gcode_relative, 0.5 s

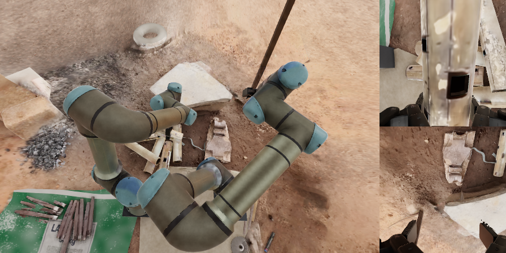R 373 -300 610, 46 0 -89, 3 100 2, 87. L 373 113 235, -40 14 -91, 91 -8 -41, 61. Camera -175 -24 1287, 50 1 -87, 3 -100 1

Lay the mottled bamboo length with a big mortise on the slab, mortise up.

T2 G91 G1 X137.7 Y-5.2 Z46.3 A7.3 B-16.9 C29.7 S20.6
